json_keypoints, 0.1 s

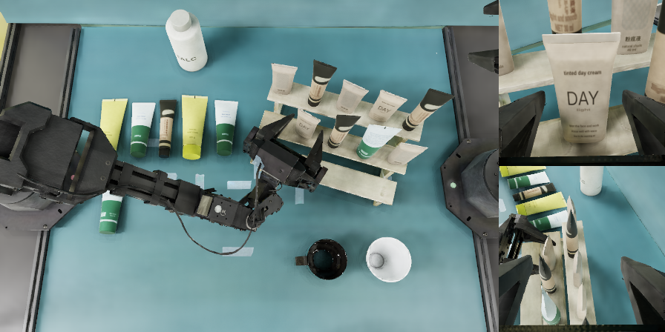R 90 -254 404, 33 80 -50, 92 -39 0, 62. L 88 -82 120, 85 -52 -13, -52 -85 -1, 56. Camera -173 -2 778, 27 3 -96, 2 -100 -3
{"right": {"points": [49.8, -349.8, 464.5, 52.0, -238.2, 404.1, 127.9, -270.2, 403.9]}, "left": {"points": [-13.4, -20.2, 135.9, 68.3, -114.5, 119.8, 108.0, -49.6, 120.6]}}

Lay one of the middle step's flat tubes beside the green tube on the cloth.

{"right": {"points": [49.9, -349.7, 464.5, 51.9, -238.2, 403.9, 127.9, -270.2, 403.7]}, "left": {"points": [-13.8, -20.7, 135.5, 77.1, -100.4, 120.1, 99.2, -63.7, 120.3]}}
